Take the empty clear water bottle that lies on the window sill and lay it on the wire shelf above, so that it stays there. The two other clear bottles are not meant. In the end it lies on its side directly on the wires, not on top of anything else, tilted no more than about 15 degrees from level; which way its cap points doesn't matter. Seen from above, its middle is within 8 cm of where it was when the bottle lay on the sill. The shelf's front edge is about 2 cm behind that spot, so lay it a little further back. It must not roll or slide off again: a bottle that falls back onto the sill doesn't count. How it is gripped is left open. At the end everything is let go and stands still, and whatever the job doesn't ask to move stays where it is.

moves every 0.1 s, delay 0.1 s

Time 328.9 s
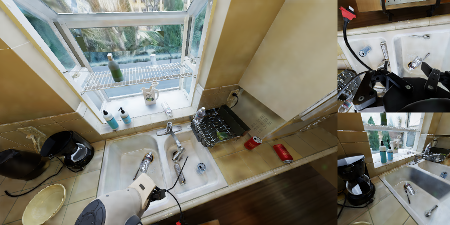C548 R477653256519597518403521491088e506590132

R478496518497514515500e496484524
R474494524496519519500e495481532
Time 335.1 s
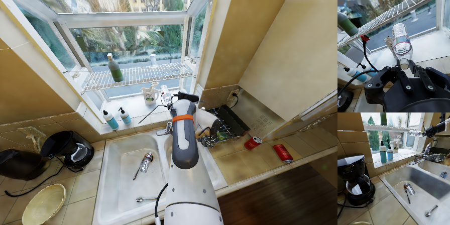C548 R499615372452539579584545530031e504580208

R500449493502504498490
R500448496502504498490
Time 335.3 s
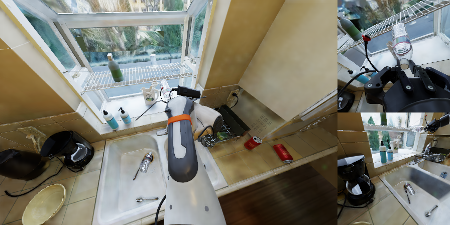C548 R499601369455538581586543528031e505579203

R499448499502503499490
R500448500501503499490
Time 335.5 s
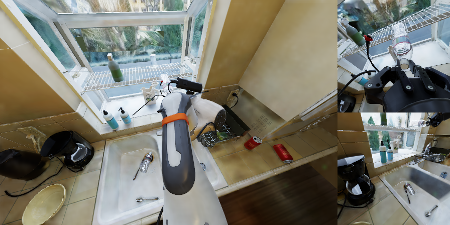C548 R499592368457537583587541527031e505578201

R500472501
R500494501
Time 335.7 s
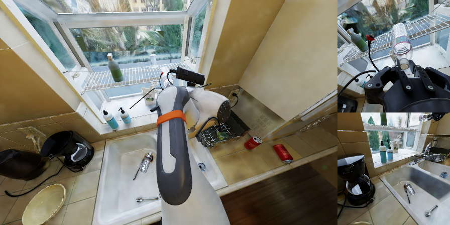C548 R498579368460536584588540525031e505578201

R501508502
hold
